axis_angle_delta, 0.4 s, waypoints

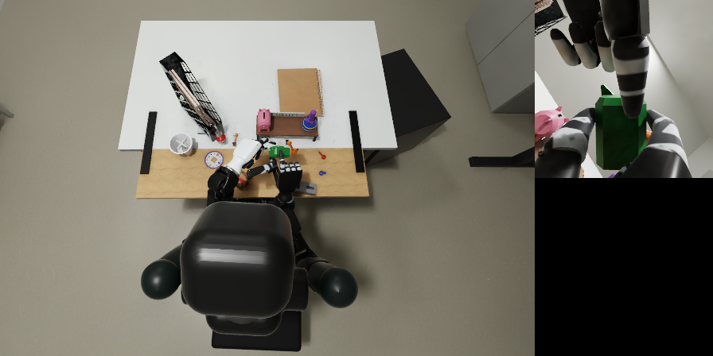R 430 -62 240, 87 30 40, -19 -53 82, 46, tips 9 38 211, 15 96 203, -3 55 138, -25 64 135, -47 75 136. L 427 -52 251, 17 -95 -26, 94 8 33, 51, tips 6 39 185, 15 141 186, 25 88 133, 47 96 126, 69 107 120. Camera 31 -35 1120, 32 0 -95, 4 -100 1

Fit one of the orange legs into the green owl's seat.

right position: -0.1 0.0 0.2; rotation: 0.41 -0.89 0.22 0.8; gripper: 0.0; thumb: 0.0 0.0 0.0
left position: 0.1 0.3 0.2; rotation: -0.06 -0.70 0.71 0.4; gripper: 5.8; thumb: 0.0 0.0 0.0; index: 0.0 -0.1 0.0
